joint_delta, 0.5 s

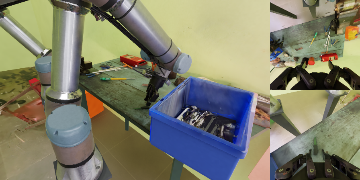R joints 90 -75 116 -112 -80 25, 419 -130 43, -30 16 -94, 44 90 1, 42. L joints 71 -126 111 -102 -83 -15, 376 348 424, 47 -3 -88, 3 100 -1, 88. Camera -23 -685 503, 48 74 -48, 84 -54 1

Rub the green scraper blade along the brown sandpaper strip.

R498517492500501506500
